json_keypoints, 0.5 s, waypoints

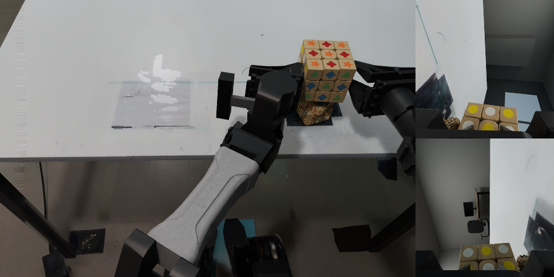R 623 -246 137, 98 12 -14, -15 2 -99, 38. L 629 -140 130, 96 -24 -16, 16 -4 99, 37. Camera 110 48 629, 59 0 -81, -2 -100 -1
{"right": {"points": [504.9, -260.3, 154.2, 627.0, -246.7, 165.9, 618.5, -245.6, 108.2]}, "left": {"points": [514.3, -110.8, 149.7, 633.6, -140.8, 158.5, 624.7, -138.5, 102.1]}}

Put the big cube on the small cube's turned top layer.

{"right": {"points": [497.5, -261.5, 131.3, 618.0, -240.2, 148.2, 611.8, -239.8, 90.0]}, "left": {"points": [510.2, -117.8, 125.7, 628.7, -150.0, 139.2, 621.2, -149.1, 81.4]}}
